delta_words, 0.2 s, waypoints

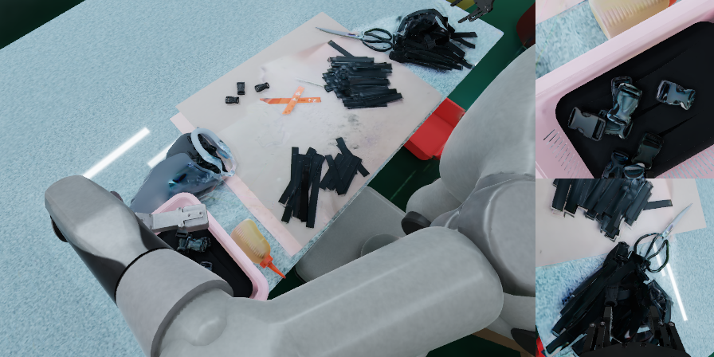R 547 623 786, -58 81 6, -42 -37 83, 45. L -256 697 113, 4 100 -6, 26 -7 -96, 38. Camera 795, 0 92 39, 100 0 0

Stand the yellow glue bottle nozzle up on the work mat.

R right 0 tipright 1 open 1 L right 3 up 19 open 4
